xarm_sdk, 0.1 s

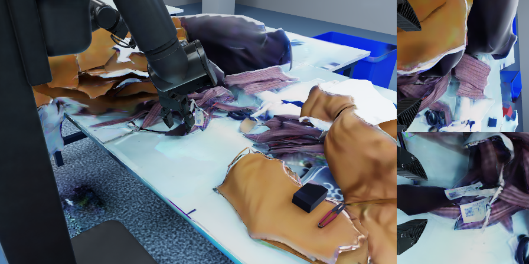R 344 22 31, 24 9 -97, 33 -95 -1, 67. L 479 223 214, 80 -13 -59, -16 -99 -1, 105. Camera -326 -849 657, 57 65 -51, 75 -66 0
right.set_servo_cartesian([343.7, 21.6, 31.0, -179.5, -15.0, 18.9])
right.set_gripper_position(543)
left.set_servo_cartesian([479.1, 222.8, 214.2, -179.4, -54.2, -9.9])
left.set_gripper_position(850)

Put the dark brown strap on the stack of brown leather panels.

right.set_servo_cartesian([349.8, 22.5, 13.6, -180.0, -14.9, 19.4])
right.set_gripper_position(516)
